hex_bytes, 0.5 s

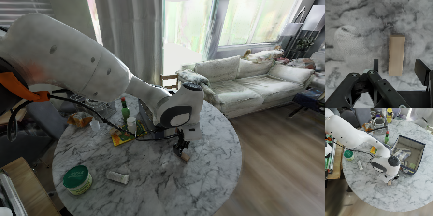R 106 534 391, 1 100 1, 63 -1 77, 58. Camera 583, 1 59 81, 100 -2 0

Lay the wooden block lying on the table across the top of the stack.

8017FE80D800800800578
